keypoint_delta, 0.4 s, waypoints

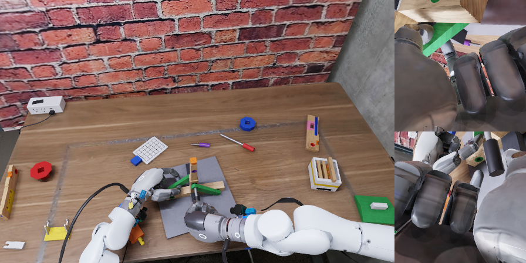R 5 775 359, -15 41 90, 98 -2 18, 32, tips -58 -145 231, -55 -184 231, -26 -147 132, -5 -150 127, 11 -158 120. L -58 824 467, 66 73 19, -23 -5 97, 10, tips -67 159 213, -67 176 214, -34 149 119, -14 153 120, 4 157 115. Camera 873, 0 76 65, 100 0 0

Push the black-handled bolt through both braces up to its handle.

R496512516497499501506500501t500500500i500500500m500500500r500500500 L500500500502500491498499509t500500500m500500500l500500500
